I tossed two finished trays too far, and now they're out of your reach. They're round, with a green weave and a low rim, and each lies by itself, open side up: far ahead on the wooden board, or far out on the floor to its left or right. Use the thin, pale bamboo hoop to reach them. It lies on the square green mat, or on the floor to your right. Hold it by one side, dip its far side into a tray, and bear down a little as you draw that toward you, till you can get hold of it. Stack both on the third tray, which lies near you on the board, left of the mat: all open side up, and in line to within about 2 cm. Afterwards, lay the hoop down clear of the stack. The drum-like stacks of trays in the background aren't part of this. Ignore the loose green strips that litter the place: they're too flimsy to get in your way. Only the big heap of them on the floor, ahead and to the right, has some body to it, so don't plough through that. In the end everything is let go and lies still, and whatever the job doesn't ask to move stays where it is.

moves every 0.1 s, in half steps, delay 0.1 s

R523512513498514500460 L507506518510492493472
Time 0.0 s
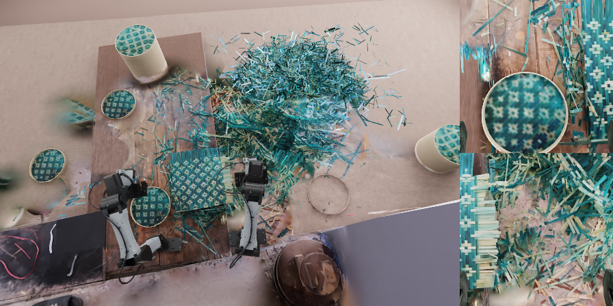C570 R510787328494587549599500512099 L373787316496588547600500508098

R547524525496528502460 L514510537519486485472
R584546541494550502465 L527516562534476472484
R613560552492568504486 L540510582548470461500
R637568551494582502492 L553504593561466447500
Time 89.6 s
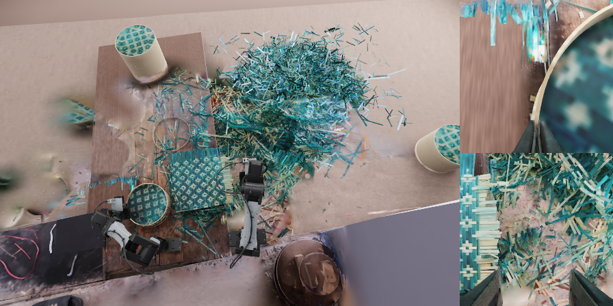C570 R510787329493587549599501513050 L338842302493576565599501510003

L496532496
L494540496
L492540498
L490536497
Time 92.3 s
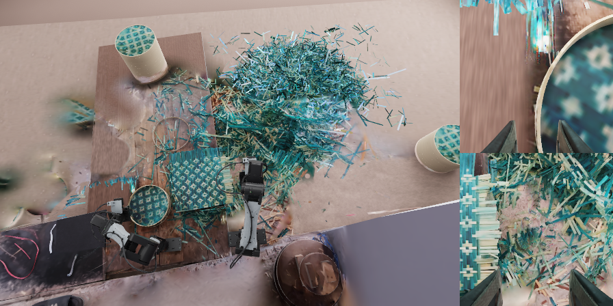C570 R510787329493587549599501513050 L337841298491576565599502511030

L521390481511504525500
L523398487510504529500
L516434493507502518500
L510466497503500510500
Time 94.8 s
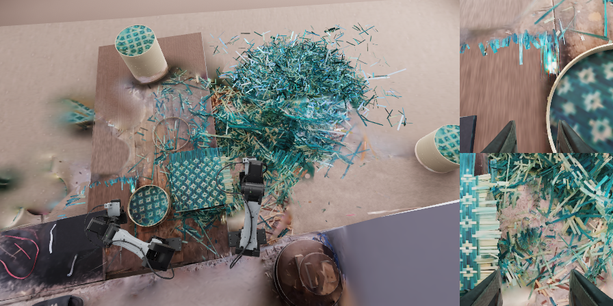C570 R510787329493587549599501513050 L339821296479568570598519511030

done
